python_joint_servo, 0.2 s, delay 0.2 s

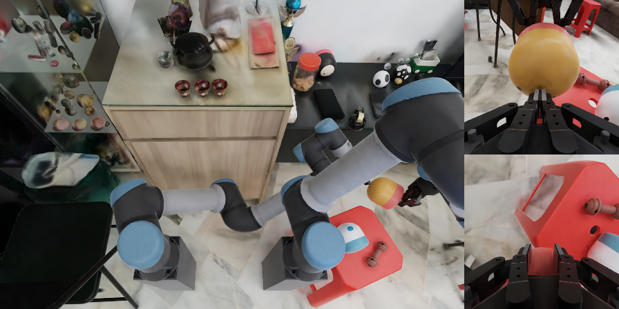R joints -258 -69 118 -126 -93 48, 211 -664 153, -10 22 -97, -80 56 21, 30. L joints -246 40 -67 -98 -141 35, 297 -544 142, -56 -65 -52, -81 55 20, 1. Camera -152 18 1104, 51 -2 -86, 0 -100 2
right.servo_j([-4.508, -1.207, 2.062, -2.191, -1.626, 0.838])
right.gripper.move(0.030)
left.servo_j([-4.287, 0.703, -1.162, -1.715, -2.465, 0.610])
left.gripper.move(0.001)

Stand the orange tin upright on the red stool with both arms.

right.servo_j([-4.566, -1.221, 2.154, -2.259, -1.606, 0.888])
left.servo_j([-4.303, 0.716, -1.142, -1.636, -2.530, 0.748])
left.gripper.move(0.000)
